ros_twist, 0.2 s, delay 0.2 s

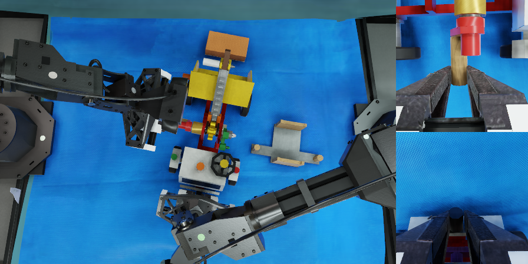R -143 13 26, 27 -5 -96, 20 98 1, 12. L 21 69 104, 0 -51 -86, -98 19 -11, 13. Camera -136 20 657, 23 -1 -97, 1 -100 1

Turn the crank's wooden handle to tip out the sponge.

right_twist: {linear: {x: 0.025, y: 0.006, z: 0.000}, angular: {x: 0.00, y: 0.03, z: -0.07}}
right_gripper: {position: 0.000}
left_twist: {linear: {x: 0.012, y: -0.004, z: 0.029}, angular: {x: 0.01, y: 0.00, z: -0.04}}
left_gripper: {position: 0.000}
